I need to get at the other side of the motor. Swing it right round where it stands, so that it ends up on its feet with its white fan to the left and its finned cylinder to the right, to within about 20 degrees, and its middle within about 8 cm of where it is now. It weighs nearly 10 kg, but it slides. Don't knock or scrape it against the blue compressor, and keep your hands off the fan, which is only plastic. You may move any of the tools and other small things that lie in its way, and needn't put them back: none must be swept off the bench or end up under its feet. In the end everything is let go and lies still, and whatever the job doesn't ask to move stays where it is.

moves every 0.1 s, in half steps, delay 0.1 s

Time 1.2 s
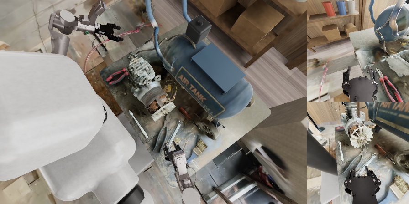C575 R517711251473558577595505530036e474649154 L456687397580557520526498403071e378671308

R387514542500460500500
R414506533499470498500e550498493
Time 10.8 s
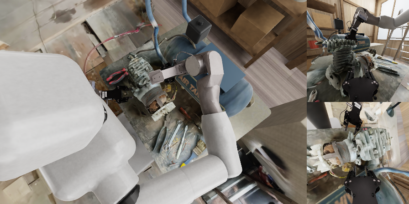C575 R510678332458588522470464588035e553629238 L474688311600494507507498400037e369642256

R502496508498496494500 L498506486
R504500499 L498502494
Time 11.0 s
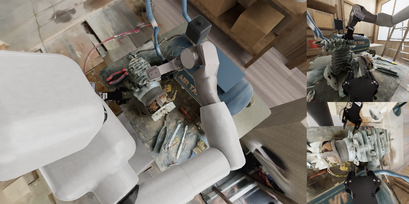C575 R509677334461590519465466588035e552624242 L475688309600494507507497400037e367641258

L499502496
hold
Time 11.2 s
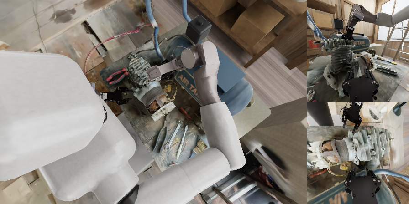C575 R510677334461590519465466588035e552624242 L475688309600494507506497400037e367641258

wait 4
R494528500 L510502508502488499500
R487556499501502502500 L522504515501476498500
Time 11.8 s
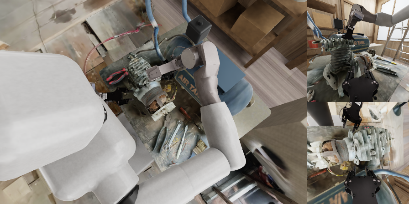C575 R510678334461590520466466588035e552625242 L475689309600494508508498400037e368641257

R484564496 L525502518501474496500e525506479
R486558493501502502500e503498495 L524502521501478496500e513510495
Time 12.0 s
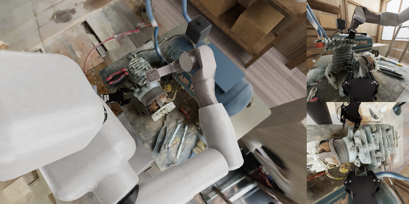C575 R509684334461590520466466588035e552626242 L477690311598494517517498401037e371641254

R493538496e507480496 L518500512501488496500
R504524491 L513498509501490498500
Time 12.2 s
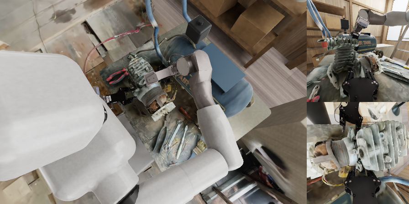C575 R507689333460589521467465588035e552627241 L478690312597493523523498403037e372641253

R505508497 L505498511e479506524
R503502495 L501496510e461508541
